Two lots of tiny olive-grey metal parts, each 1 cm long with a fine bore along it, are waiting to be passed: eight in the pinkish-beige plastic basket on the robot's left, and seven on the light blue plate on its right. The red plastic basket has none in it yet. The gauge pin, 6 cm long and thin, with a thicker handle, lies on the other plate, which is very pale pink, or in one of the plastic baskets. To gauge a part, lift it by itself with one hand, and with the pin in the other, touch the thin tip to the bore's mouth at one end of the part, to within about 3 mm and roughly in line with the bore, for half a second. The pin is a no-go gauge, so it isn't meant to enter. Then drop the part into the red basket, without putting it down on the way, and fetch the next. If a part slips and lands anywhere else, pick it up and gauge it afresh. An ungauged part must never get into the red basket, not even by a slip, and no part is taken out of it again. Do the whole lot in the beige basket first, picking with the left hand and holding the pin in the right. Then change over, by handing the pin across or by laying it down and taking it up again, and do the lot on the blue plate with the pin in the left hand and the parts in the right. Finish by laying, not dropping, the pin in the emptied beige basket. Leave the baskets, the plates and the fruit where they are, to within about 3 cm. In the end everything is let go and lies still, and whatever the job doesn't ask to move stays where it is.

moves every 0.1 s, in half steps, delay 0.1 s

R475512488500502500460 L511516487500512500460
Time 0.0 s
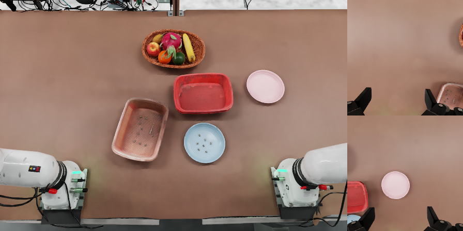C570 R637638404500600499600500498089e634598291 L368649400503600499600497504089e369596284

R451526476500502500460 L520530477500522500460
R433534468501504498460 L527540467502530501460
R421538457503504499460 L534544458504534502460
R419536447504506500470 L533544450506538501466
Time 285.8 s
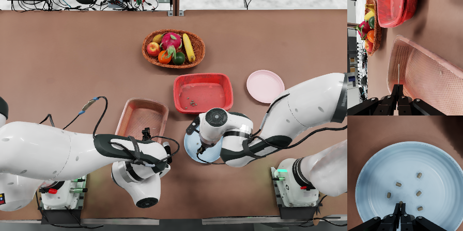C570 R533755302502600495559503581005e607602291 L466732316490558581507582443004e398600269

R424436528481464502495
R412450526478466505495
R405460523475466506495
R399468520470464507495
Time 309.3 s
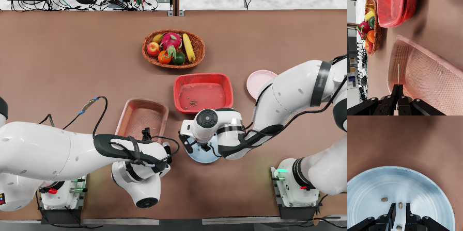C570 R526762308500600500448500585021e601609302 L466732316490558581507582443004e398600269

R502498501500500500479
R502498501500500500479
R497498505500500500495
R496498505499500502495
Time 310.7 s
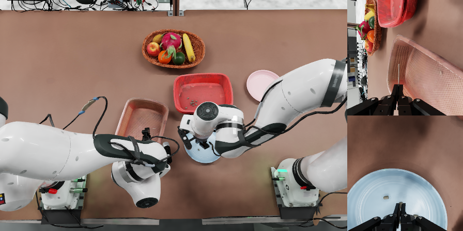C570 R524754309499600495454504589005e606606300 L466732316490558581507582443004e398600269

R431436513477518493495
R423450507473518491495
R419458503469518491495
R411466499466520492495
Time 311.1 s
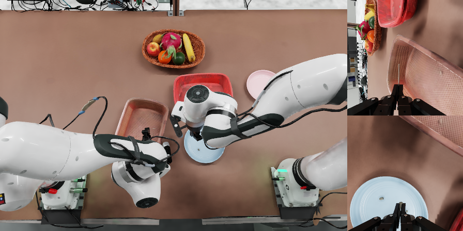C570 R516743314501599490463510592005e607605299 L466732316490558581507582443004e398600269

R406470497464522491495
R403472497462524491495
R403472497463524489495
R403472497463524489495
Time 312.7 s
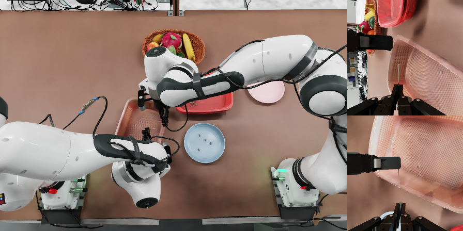C570 R486728320503592462487538592005e592624317 L466732316490558581507582443004e398600269

R477524478490504493495
R482522482492504494495
R486520484492504494495
R489518486492504494495
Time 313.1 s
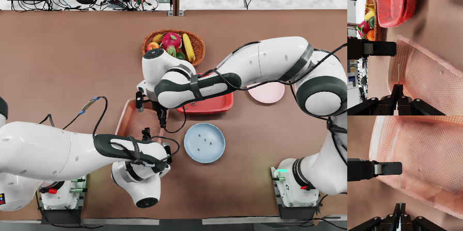C570 R484729319503592462488539591005e591625317 L466732316490558581507582443004e398600269

R491516487492502494495
R493516488492502494495
R493518488492502494495
R493516488492502494495
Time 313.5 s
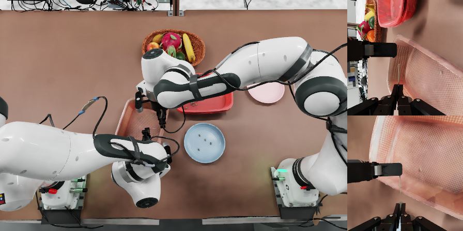C570 R484730318504592461488539591005e590626318 L466732316490557581507582443004e398600269

R494512490493502497495
R496506494
R499498497
R502494501
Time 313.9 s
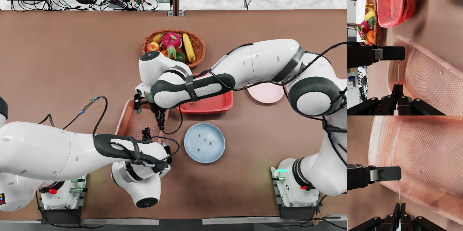C570 R483732317505591458490542590005e588629319 L466732316490557581507582443004e398600269

R503492499
R504494500
R505496498
R505496498
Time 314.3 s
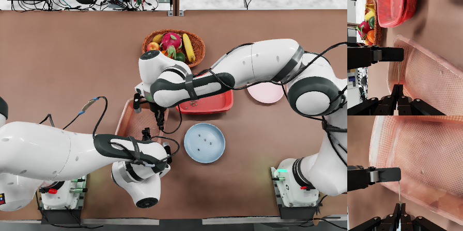C570 R482732317505590457490543590005e587629319 L466732316490557581507582443004e398600269

R505496498
R505496498
R505496498
R505498498
R505498498
R505500498
R505502498
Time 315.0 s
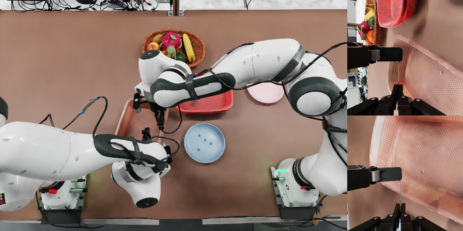C570 R482731317505591458490542590005e588629319 L466732316490557581507582443004e398600269

hold
hold
hold
R498500504
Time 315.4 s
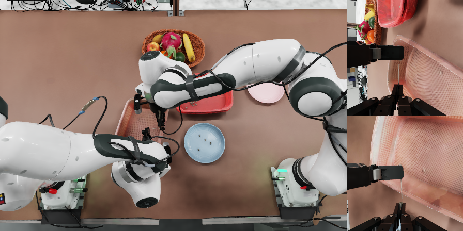C570 R483731317506591458490542590005e588629318 L466732316490557581507582443004e398600269

R498500504
R496500505
R494500504
R492500503
R490500502
R490500502
R488500501
R488500501
R488500503
R488500503
R486500502
R488500501
R488500501
R489502499
R492504498
R496506498
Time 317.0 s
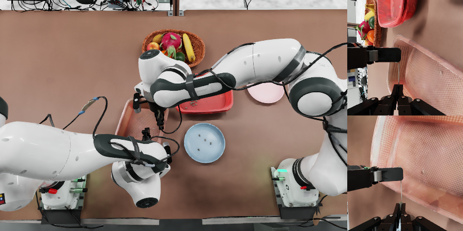C570 R482730317505591458490542590005e588629318 L466732316490557581507582443004e398600269

R498508499
R499506502
R499504502
hold
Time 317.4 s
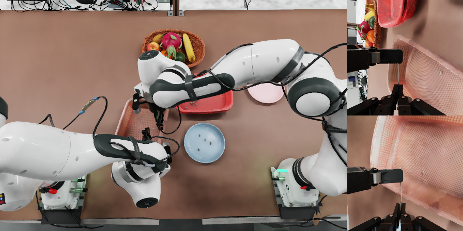C570 R481731317505591458490542590005e587629318 L466732316490557581507582443004e398600269

hold
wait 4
R500498500
R498498499
R496498498
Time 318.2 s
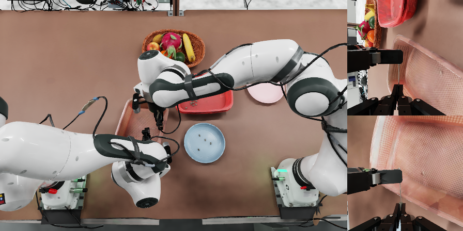C570 R481731317505590458490543590005e587630318 L466732316490557581507582443004e398600269

R496498500
R496500500
R496500500
R496502500
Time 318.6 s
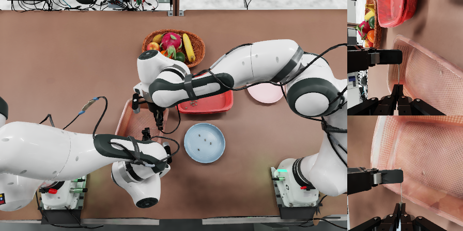C570 R481731317505590458490543590005e587630318 L466732316490557581507582443004e398600269

R496502500
R496502500
R496502500
R496502500
R496502500
R496502500
R497502501
hold
R512500503
R525500503
R549502513
R574502522
R589504541
R598500554
R600498560
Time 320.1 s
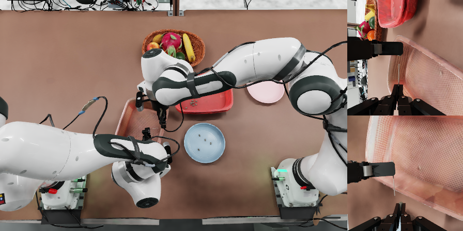C570 R486733320506590458491543590005e589629320 L467731316490557581507582443004e398600269

R595498560
R593498556
R590500553
R590500553503498504495
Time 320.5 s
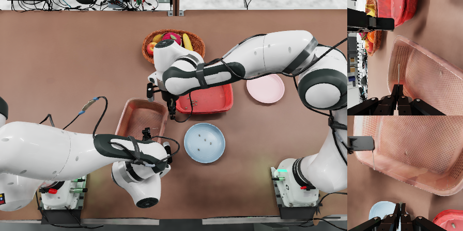C570 R496733331506591458492542590005e595626322 L467731316490557581507582443004e398600269

R589500554507498503495
R593500556512498503495
R594502559516496503495
R595502560519496502495
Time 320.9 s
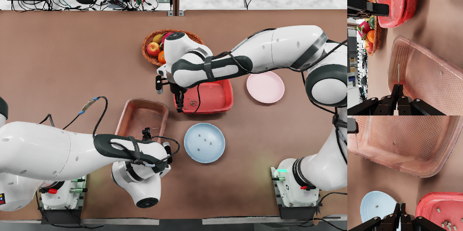C570 R503734340504591460492541591005e600623323 L467731316490557581507582443004e398600269

R599504562521494502495
R599510562523494502495
R600518560524494501495
R596532553524494501495
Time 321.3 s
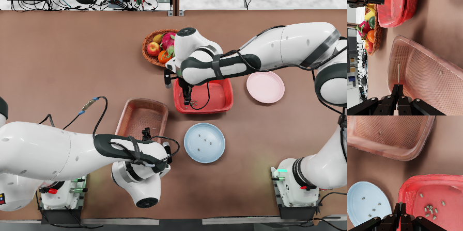C570 R511736350502595468491533594005e604620321 L466731316490557581507582443004e398600269

R594544550524494501495
R585554541524494501495
R577560533521496502495
R569552522518496500495
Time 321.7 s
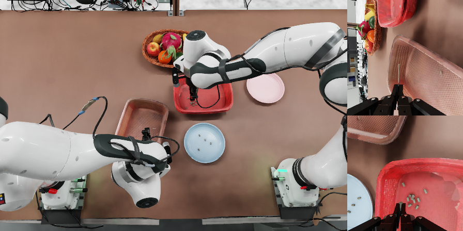C570 R519743358501598478491522597005e607618321 L466732316490557581507582443004e398600269

R563544517516496499495
R553526510512496499495
R542512505509498500495
R538502500505498498516
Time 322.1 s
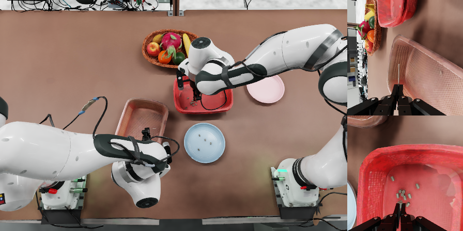C570 R523750361501599484489516598005e607618321 L466732316490557581507582443004e398600269

R536498500505498498516
R536496500505500498516
R536496500505500498505
R535496497
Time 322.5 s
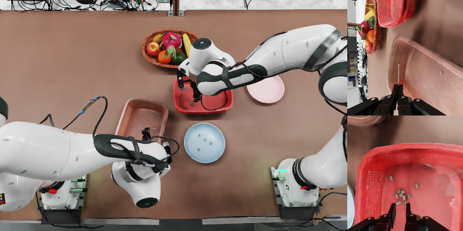C570 R523750362500599485489515598021e607617321 L466732316490557581507582443004e398600269

R531496495
R521498494
R511500496
hold
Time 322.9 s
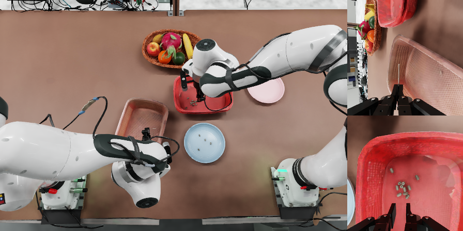C570 R527749361502599487490513599021e609615319 L466732316490557581507582443004e398600269

R496502500
R493502501
R495478491499484502500
R499454484500468504500
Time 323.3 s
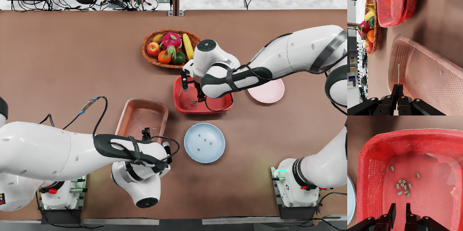C570 R528749361502599487489513599021e609614318 L466732316490557581507582443004e398600269

R504438469502456505500
R515432456505452504500
R525442439505450503500
R532456425504450502500
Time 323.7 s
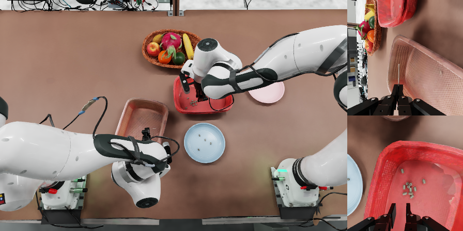C570 R527743358500599490468510594021e611611314 L466732316490557581507582443004e398600269

R533472414503450504500
R531482408502452505500
R529488408502452505500
R530490410504452506500
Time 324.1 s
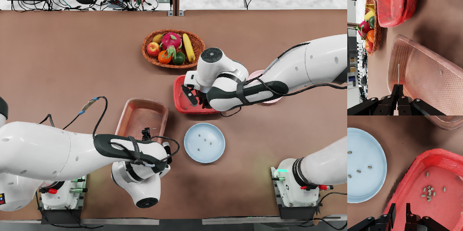C570 R531740347502600492444507583021e614605304 L466732316490557581507582443004e398600269

R528488411504452506500
R529488414506454505500
R527486417507454503500
R526484419509452504500
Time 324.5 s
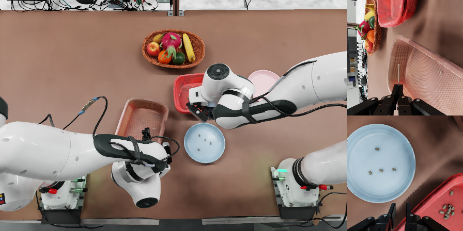C570 R534740333501600494425505565021e615600292 L466732316490557581507582443004e398600269

R524488423509452504500
R521492426509452504500
R517502433509452504500
R512510435509454504500
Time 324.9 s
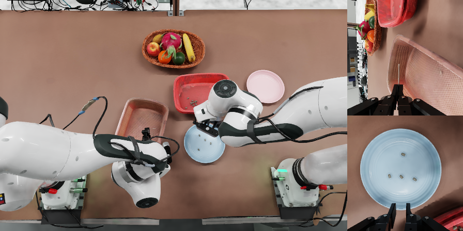C570 R539741321502600497410503544021e616598279 L466732316490557581507582443004e398600269

R505528440505468504500
R499540446503482504500
R494532462500492504500
R487536472
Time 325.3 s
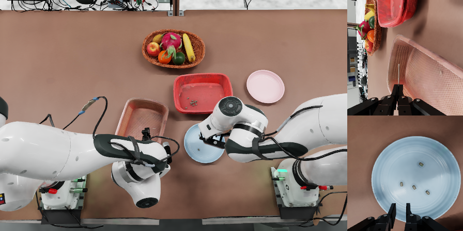C570 R543746314502600502404501529021e616597274 L466732316490557581507582443004e398600269

R480538477496500505500
R476542477494502504500
R473542478489504504500
R473532482488506505500
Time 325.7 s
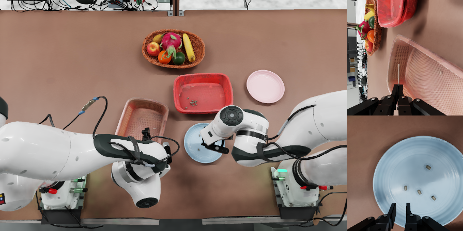C570 R544751312502600505403501526021e615598278 L466732316490558581507582443004e398600269

R473526487488506505500
R471522490491504505500
R471520490494504504500
R469520490494504504500
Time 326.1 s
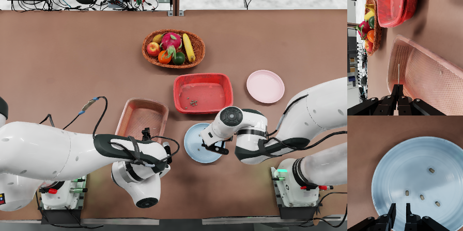C570 R545755311502600503404501527021e614599286 L466732316490558581507582443004e398600269

R469520487494504504500
R468518489494504504500
R468512489494504504500
R469508491494504504500
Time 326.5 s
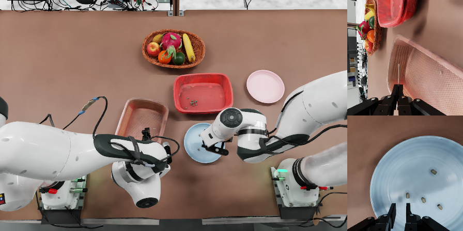C570 R545757310501600502404501527021e613600290 L466732316490558581507582443004e398600269

R468504493495504502500
R470502494496504503500
R471502495496504503500
R476504495
